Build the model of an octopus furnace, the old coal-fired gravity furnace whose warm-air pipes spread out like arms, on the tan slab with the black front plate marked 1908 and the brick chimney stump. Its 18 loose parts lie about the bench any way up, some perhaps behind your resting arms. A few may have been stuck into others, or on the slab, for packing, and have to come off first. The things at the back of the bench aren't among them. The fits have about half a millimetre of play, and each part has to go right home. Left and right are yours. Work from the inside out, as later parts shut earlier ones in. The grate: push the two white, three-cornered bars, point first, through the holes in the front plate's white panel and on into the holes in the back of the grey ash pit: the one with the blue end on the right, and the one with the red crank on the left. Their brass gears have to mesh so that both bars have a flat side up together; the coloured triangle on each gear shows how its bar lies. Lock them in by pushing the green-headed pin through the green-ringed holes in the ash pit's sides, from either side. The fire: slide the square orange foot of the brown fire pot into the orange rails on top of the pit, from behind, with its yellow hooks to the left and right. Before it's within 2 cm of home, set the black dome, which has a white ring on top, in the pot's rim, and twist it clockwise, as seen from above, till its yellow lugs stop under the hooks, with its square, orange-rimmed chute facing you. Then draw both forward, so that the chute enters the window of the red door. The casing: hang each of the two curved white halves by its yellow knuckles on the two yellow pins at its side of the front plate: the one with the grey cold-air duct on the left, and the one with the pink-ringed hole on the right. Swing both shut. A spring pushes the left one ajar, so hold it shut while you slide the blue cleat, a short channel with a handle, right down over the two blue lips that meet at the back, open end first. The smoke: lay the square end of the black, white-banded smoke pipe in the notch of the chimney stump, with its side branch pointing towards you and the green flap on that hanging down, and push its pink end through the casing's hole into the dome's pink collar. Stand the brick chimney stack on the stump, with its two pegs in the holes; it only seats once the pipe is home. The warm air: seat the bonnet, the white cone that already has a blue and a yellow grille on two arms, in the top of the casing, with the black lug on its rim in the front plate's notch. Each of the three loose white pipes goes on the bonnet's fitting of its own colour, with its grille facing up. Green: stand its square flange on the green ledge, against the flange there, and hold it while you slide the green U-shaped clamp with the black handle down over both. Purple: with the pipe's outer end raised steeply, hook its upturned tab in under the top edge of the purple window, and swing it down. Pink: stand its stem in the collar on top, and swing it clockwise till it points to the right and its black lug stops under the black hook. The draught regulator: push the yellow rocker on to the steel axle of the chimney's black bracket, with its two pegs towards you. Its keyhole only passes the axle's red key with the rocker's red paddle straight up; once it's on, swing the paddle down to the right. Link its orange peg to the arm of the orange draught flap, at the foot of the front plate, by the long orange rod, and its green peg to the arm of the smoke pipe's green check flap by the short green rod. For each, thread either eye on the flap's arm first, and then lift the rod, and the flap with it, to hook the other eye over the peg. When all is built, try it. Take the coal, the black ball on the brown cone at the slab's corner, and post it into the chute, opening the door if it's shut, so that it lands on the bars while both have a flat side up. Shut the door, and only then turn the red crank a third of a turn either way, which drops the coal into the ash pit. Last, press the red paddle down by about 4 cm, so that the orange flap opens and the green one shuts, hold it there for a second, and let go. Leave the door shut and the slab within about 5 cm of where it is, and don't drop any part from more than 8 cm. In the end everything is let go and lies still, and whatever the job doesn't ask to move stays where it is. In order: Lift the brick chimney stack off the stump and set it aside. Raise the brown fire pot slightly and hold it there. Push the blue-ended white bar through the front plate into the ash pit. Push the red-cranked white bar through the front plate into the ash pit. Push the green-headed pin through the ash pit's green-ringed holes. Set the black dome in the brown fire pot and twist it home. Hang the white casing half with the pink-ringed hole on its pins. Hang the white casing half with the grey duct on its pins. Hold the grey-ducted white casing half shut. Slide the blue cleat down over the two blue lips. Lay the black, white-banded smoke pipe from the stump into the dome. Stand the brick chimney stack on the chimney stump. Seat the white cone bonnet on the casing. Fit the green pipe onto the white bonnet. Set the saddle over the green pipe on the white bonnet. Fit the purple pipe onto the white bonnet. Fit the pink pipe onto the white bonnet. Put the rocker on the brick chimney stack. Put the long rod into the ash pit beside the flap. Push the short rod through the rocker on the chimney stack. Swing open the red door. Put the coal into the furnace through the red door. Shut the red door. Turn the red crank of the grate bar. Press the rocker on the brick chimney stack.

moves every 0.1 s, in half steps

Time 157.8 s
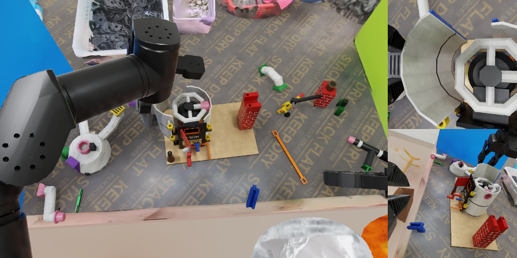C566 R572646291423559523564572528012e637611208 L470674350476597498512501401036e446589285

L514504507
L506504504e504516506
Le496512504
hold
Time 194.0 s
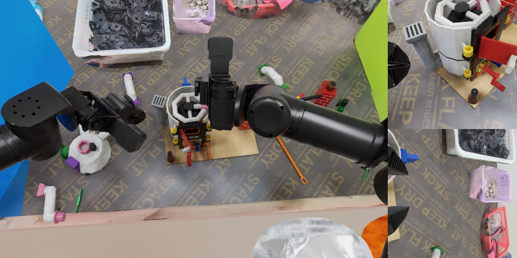C566 R517665364495571570600503503044e595617281 L468682346534586537443551435000e389609262

R553510475496506500500e543518477 L465506488486486499500
R570512474496510500500 L455508489486480497500
R539508482 L474504494492488499500
R537512482496504500500 L475506492490490499540
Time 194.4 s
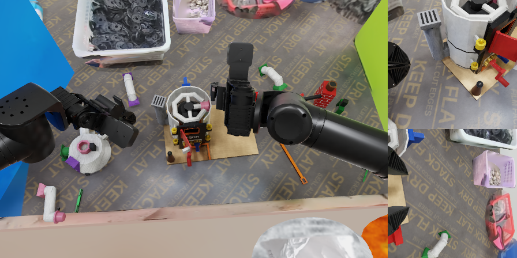C566 R527666360499572569600503498045e602619277 L461684344532589534450546427000e387609259

R551516475496506500500 L467508488486486499540
R572520473494510500500 L455508489484482499540
R539514482496506500500 L474504494492488499537
R539514484496506500500 L472504496492488499525e491512489
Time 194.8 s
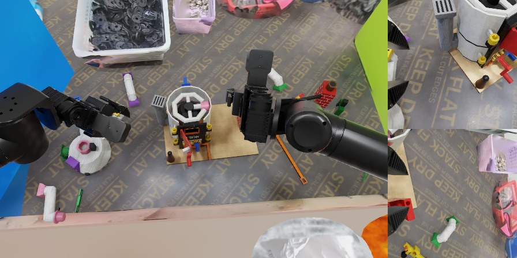C566 R538669356502574567600504493045e610620271 L454685341529591528458539418051e385610257

R551518477496506500500 L465508488486486499515
R570522474496510500500 L459510487484482497506
R539516484 L476504494492488499500
R539516484496504500500 L474504494490488499500
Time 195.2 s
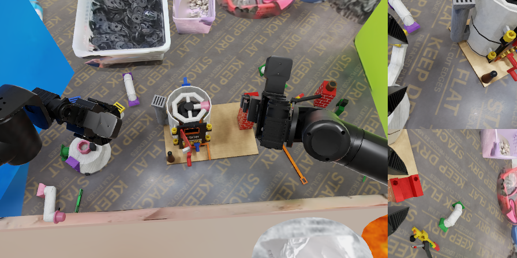C566 R548671352505576565599504488045e617620265 L448687339528593522466531411061e384611255

R553520477496506500500 L467506488486486499500
R570524472494510500500 L455506491486482499500
R537518482 L474504496492488499500
R539518482496504500500 L472506494490488499500
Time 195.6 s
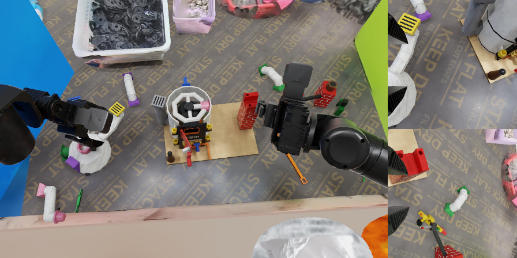C566 R559674348508577563598504483045e622620258 L442688337526595517475524406061e383612253

R551522475496506500500 L465508488486484499500
R570526472494510500500 L455510489484480499500
R539520482 L474506494490488499500
R541520481496504500500 L472506494492488499500
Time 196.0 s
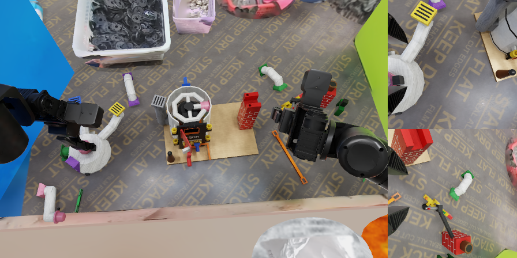C566 R569677345510578561598504478045e627620251 L435689335526596511485515402061e382612252

R551524475494504500500 L465508486486486499500
R570528472494510498500 L455510485484482499500
R539520482496506498500 L474504494492488499500
R537522482496504500500 L472506494490488499500
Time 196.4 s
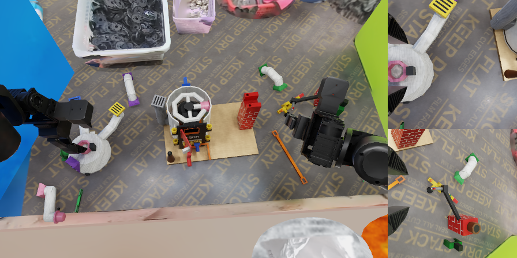C566 R579680341513580559596504474045e630620244 L429691332526597505494507400061e381613251

R551524477496506500500 L465508488486484499500
R570530470494510500500 L455510489484482499500e498514496
R539520480496504500500 L473506492490490499500e498512496
R541520481496504500500 L490502501
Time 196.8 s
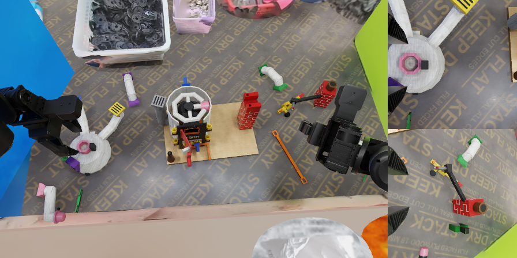C566 R589683337515581556595504469045e633619237 L422692330526597499502499400061e381614250

R553524477494506500500
R570530472494510498500
R541520481496506500500
R541522481496506500500
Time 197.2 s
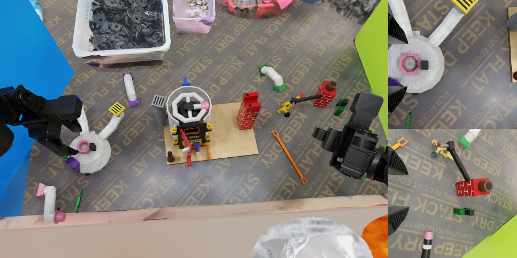C566 R599687333517582554594503465045e635618231 L422692330526597499502499400061e381614250

R555526477494508500500
R572532471492510499500
R543522481496506500500
R541524481496506500500
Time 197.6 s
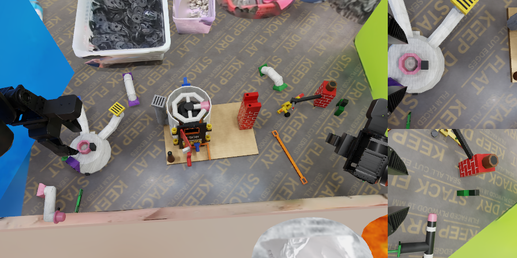C566 R609690329520584551592503460045e636618226 L422692330526597499503499400061e381614250

R553530477496506500500
R568538472494508498500
R543526479496506500500
R539526482496506500500
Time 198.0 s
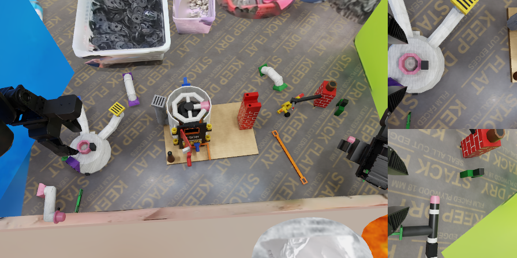C566 R619695326522585548590502457045e637617222 L422692330526597499503499400061e381614250

R551532479494506500500
R562538472494508500500
R543528479496506498500
R535524482496506498500
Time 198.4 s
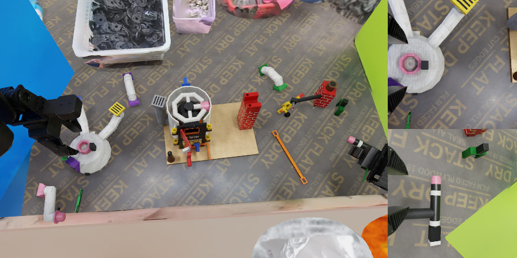C566 R628700322523586545588501453045e637617219 L422692330526597499503499400061e381614250

R531522486
R533522484496504500500
R525520484
R521516489496504500500
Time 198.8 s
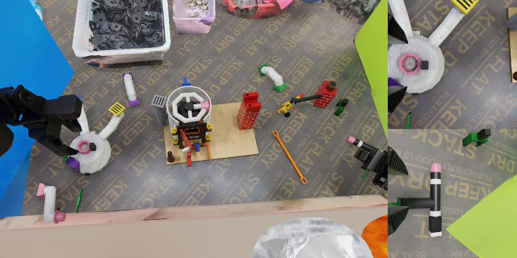C566 R633702320524587544587501451045e637617218 L422692330526597499503499400061e381614250

R519514489
R513514491
R511514491
R511512491
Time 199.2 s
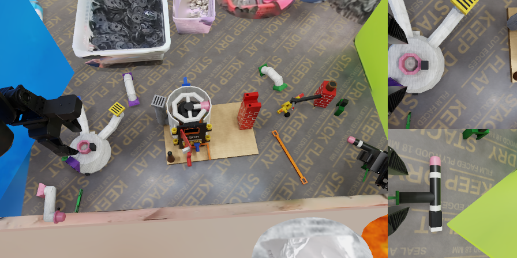C566 R636704320525587543586500450045e637617218 L422692330526597499503499400061e381614250

R513512489498502500500
R511512489
R509510491
R506506496
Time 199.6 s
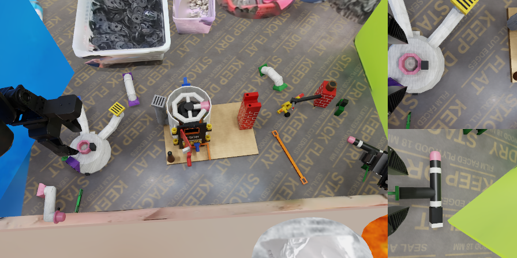C566 R638705319525587543586500449045e637617217 L422692330526597499503499400061e381614250

R502506496
R502506496
R502506496
R500506496
R500504498
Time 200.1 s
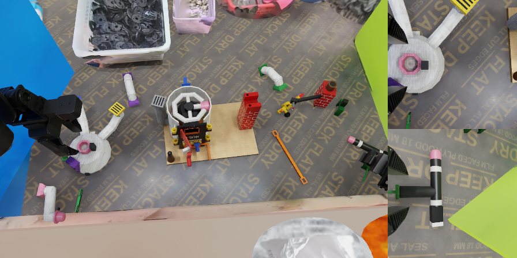C566 R638705318525587542586500449045e637617218 L422692330526597499503499400061e381614250

hold
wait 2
R502510502
R504518506
R507524510
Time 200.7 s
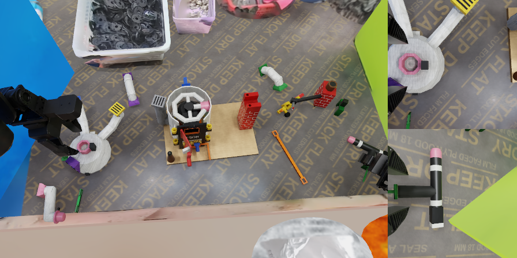C566 R638708319525587542586500449045e637617219 L422692330526597499503499400061e381614250

R509524511
R509524509
R506514506
R504510504
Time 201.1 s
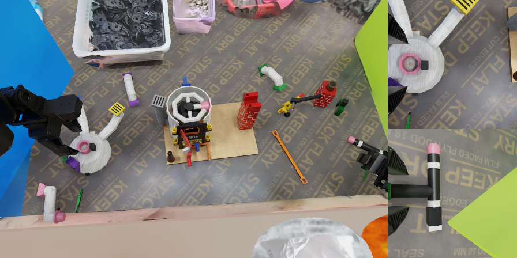C566 R640711321525587542586500449045e637619222 L422692330526597499503499400061e381614250

R504510506
R504512506
R504510506
R504510506
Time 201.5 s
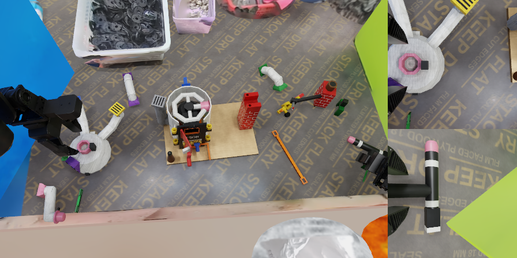C566 R640713322525587542586500449045e636619223 L422692330526597499503499400061e381614250

R502510506
R502508504
R502504502500502500460
R502500502500502498460
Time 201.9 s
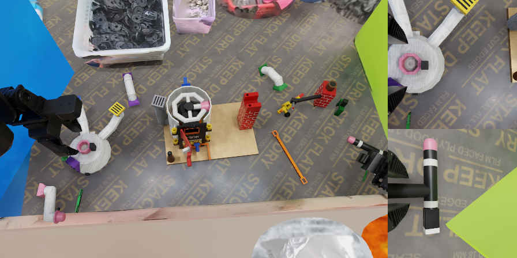C566 R641715322525587542586500449028e636620224 L422692330526597499503499400061e381614250

R500500502500500498464
R498500500500500500480
R498500500500500500479
R498500500500500500479
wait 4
R494476502
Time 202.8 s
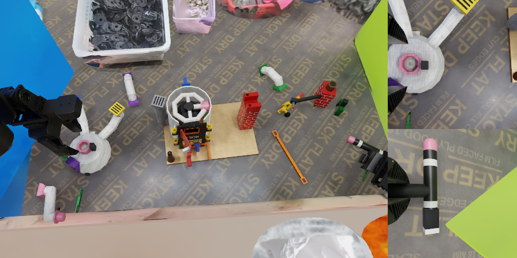C566 R641715322526587542586499449021e636620224 L422692330526597499503499400061e381614250

R488452503500498500490
R459424517504492500490
R436410526504486500490
R412414530504482502490
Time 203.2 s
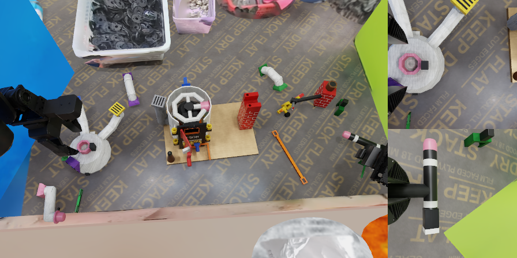C566 R631702323523588542589498454021e637618223 L422692330526597499503499400061e381614250

R410420532504484502490
R416440527504484502490
R428450527504486500490
R435458520502488500490
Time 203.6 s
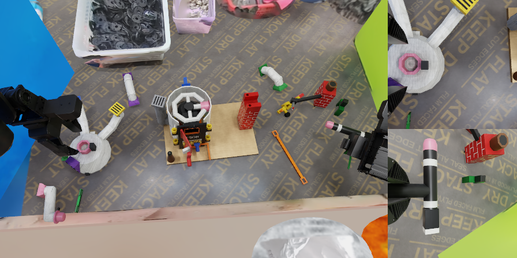C566 R615692327519588545593499463021e636617226 L422692330526597499503499400061e381614250

R455468517504490502490
R459470517504490500490
R449466517502490500490
R429460520502488502490
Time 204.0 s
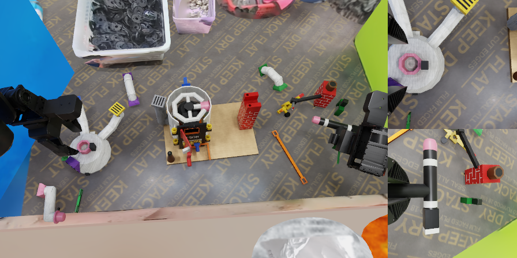C566 R605687330515587546595499470021e635617230 L422692330526597499503499400061e381614250

R457470515502492500490
R457472515502492500490
R445468517502490500490
R429460522504486502490
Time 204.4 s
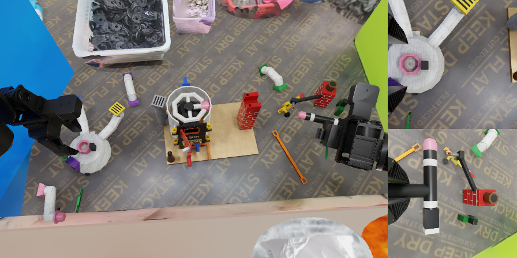C566 R594682332512587547597499477021e634617236 L422692330526597499503499400061e381614250

R457472517504490500490e493512522
R459472515502492500490e492514525
R445474515500490502490
R429468520502486502490
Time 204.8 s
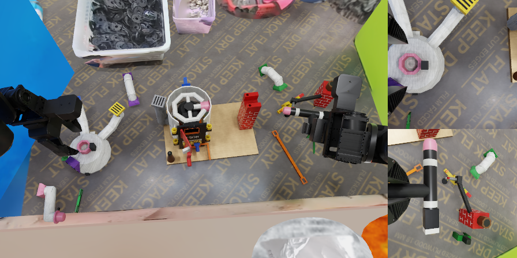C566 R584678334508587548599500484021e631619242 L422692330526597499503499400061e381614250

R459474515504492500490
R459474515504494500490
R447470517502490500490
R427464521502486502490
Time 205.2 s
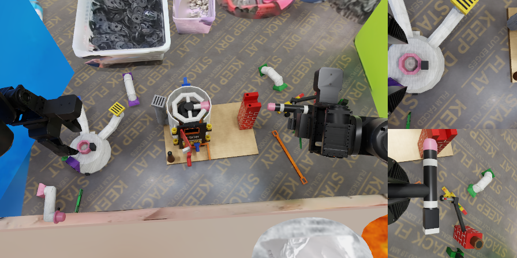C566 R573674337505587549600499491021e628619249 L422692330526597499503499400061e381614250

R459472517502494502490
R457476517502492502490
R447474519502490500490
R429470520502486500490
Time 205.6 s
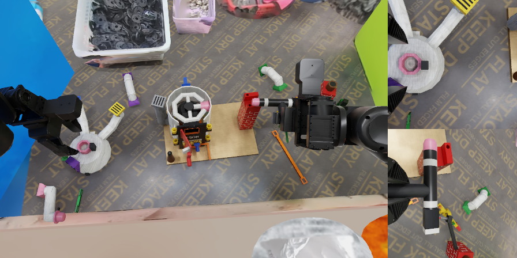C566 R562670339501587549600500498021e624619256 L422692330526597499503499400061e381614250

R459478515502492500490
R457482515502494502490
R445484517502492500490
R433484518502488500490
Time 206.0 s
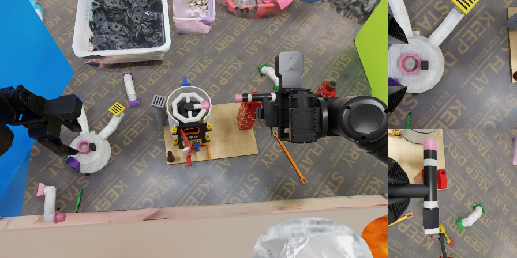C566 R551668342498587549600500505021e619619263 L422692330526597499503499400061e381614250

R455488515502492500490
R471502512502494502490
R477512509
R478518507500496500490e489494511
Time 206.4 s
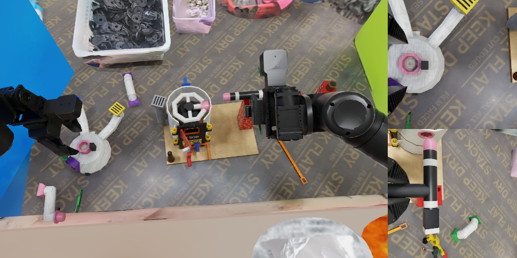C566 R544669343495587550600500509021e615619267 L422692330526597499503499400061e381614250

R480516505e491490511
R488506507502498500490
R488504507
R490502507500498500490
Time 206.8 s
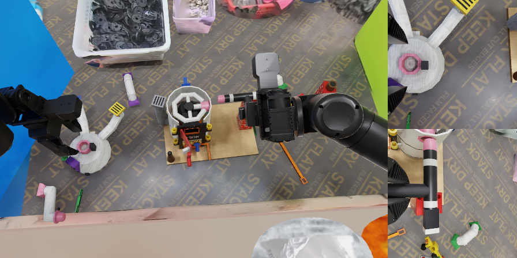C566 R542672344495587550599499511021e613619268 L422692330526597499503499400061e381614250

R490506505
R490506505
R490506505500498502490
R492504504
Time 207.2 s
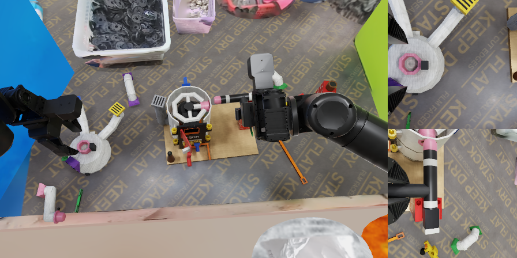C566 R540673344494587549599500512021e612619270 L422692330526597499503499400061e381614250

hold
hold
R500498502
R500498502
R500498502
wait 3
R500502502
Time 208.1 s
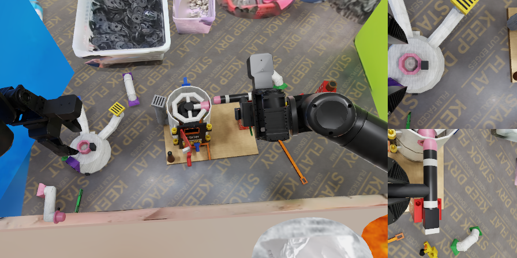C566 R540673345494587549599500513021e612619270 L422692330526597499503499400061e381614250

R500506502
R498510500
R498512498
R498514498
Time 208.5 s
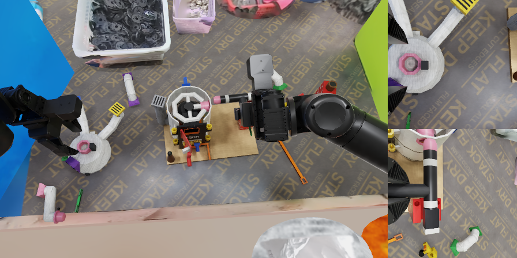C566 R540675345494587550599500512021e612620270 L422692330526597499503499400061e381614250

R498516496
R498516496
R498512496
R498516494
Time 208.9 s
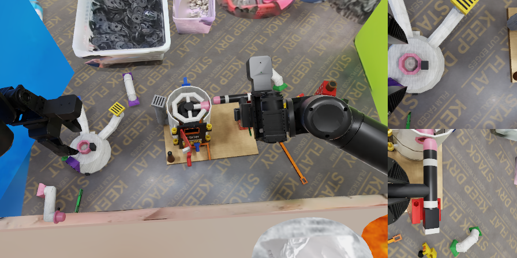C566 R539676346494586551599500512021e612621270 L422692330526597499503499400061e381614250

R498520494
R499524492
R499524490
R499526490
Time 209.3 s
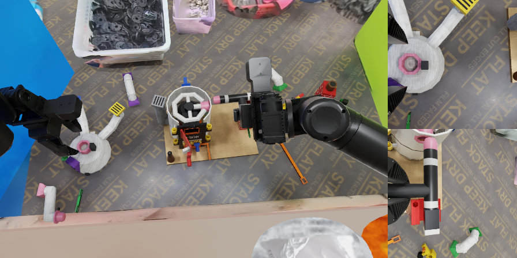C566 R539677346494586551599500512021e612621270 L422692330526597499503499400061e381614250

R499526490
R499528490
R499524492
R499518492
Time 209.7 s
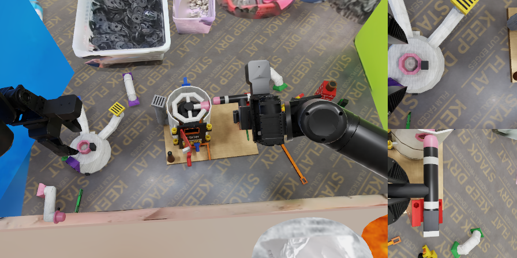C566 R539679346494586551599500512021e612622270 L422692330526597499503499400061e381614250

R499516492
R499514492
R499514492
R499514492
R499514492
R499514492
R499514492
R499510492494500498490
R499504492492500499490
R502502494492500497490
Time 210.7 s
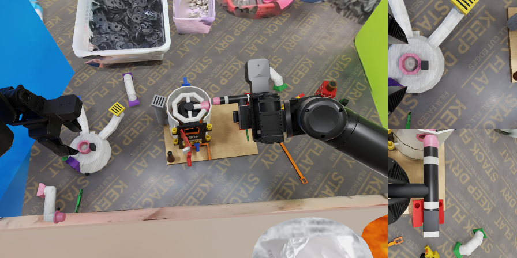C566 R539679346494587549599501512021e611622270 L422692330526597499503499400061e381614250

R502498498494498496490
R502494500494498498490
R500492500494500498490
R500494502
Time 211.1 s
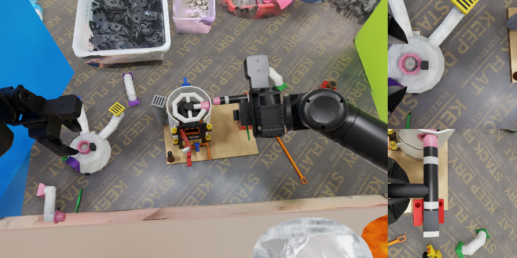C566 R539679345495589545599500512021e610620272 L422692330526597499503499400061e381614250

hold
R502496498494500496490
R502494496488500497490
R500490498486500497490
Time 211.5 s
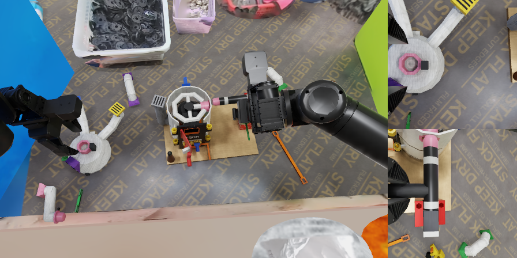C566 R539678345496592539599499512021e607618274 L422692330526597499503499400061e381614250

R504490500486500495490
R502490500486500495490e473464520
R502490500486500495490e473462518
R504492502492500495490
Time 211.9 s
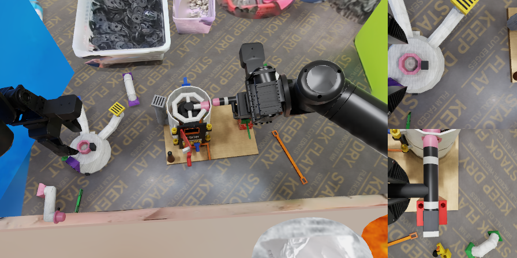C566 R539676344498595530599498512021e603614277 L422692330526597499503499400061e381614250

R502496502
R502504500
R500510500
R500514500
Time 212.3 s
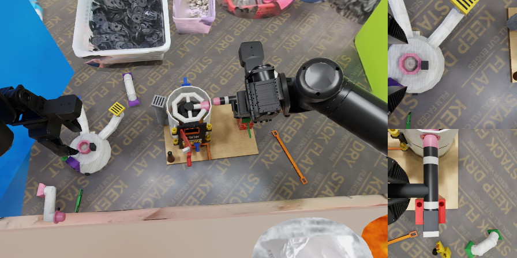C566 R539677345499596530599497512021e602613277 L422692330526597499503499400061e381614250

R500512498
R500512496e500488500
R500516496e500488500
R502520494
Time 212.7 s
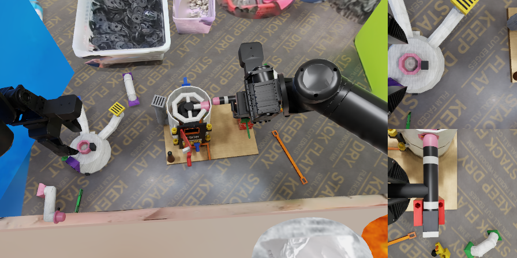C566 R539677345499595530599497512021e602612277 L422692330526597499503499400061e381614250

R502518494
R502520494
R502524494
R501526492
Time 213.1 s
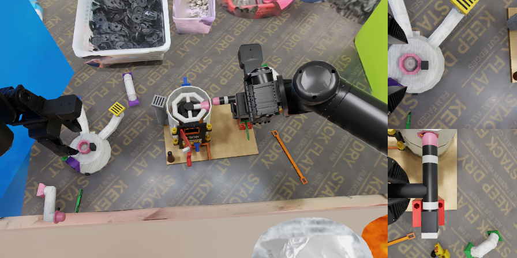C566 R539679345499595531599497512021e602612277 L422692330526597499503499400061e381614250

R501522492
R501518492
R501516492
R501516492
R501514492
R501514492
R501514492
R501514492
R501514492
R501510492494498498490
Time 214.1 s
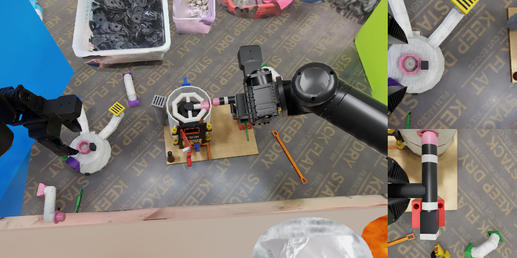C566 R539680345499595531599497512021e602613277 L422692330526597499503499400061e381614250

R502504494492500499490
R502502494492500499490
R502500496492500499490
R502496498492500499490
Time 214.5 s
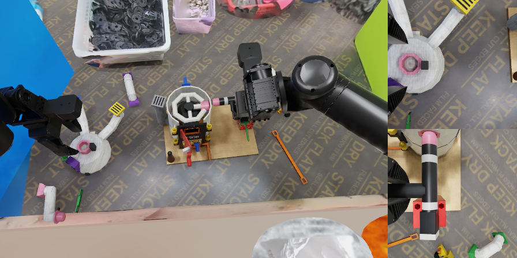C566 R539679345499597525599498512021e600612278 L422692330526597499503499400061e381614250

R502494500494500498490
hold
hold
R500496498492500499490
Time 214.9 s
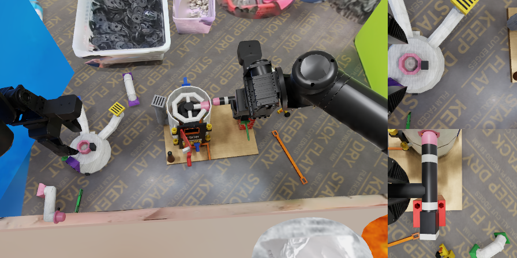C566 R539679345500597523599498512021e599611279 L422692330526597499503499400061e381614250

R500494496484500499490
R502492502484500499490e465476516
R506494502484500499490e463476514
R506492502484500497490
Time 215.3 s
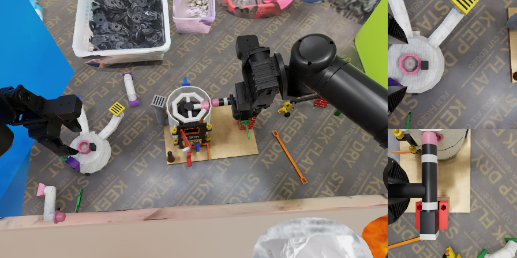C566 R539677344499599510599499513021e592608282 L422692330526597499503499400061e381614250

R504494502484502497490
R504498502490502499490
hold
R502506500
